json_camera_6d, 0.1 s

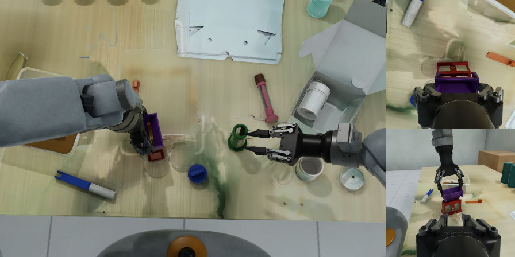R 122 29 1141, -91 -5 42, 20 -93 32, 29. L -104 10 1218, 22 20 95, -21 -95 25, 84. Camera 1251, 0 -32 -95
{"right": {"position": [0.122, 0.029, 1.141], "rotation": [-0.372, -0.373, -0.850, 0.202, -0.926, 0.318], "gripper": 0.029}, "left": {"position": [-0.104, 0.010, 1.218], "rotation": [-0.951, 0.259, 0.167, -0.215, -0.945, 0.245], "gripper": 0.084}}

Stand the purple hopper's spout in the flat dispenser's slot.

{"right": {"position": [0.122, 0.029, 1.141], "rotation": [-0.373, -0.372, -0.850, 0.200, -0.927, 0.318], "gripper": 0.030}, "left": {"position": [-0.104, 0.013, 1.221], "rotation": [-0.952, 0.256, 0.166, -0.211, -0.945, 0.249], "gripper": 0.043}}
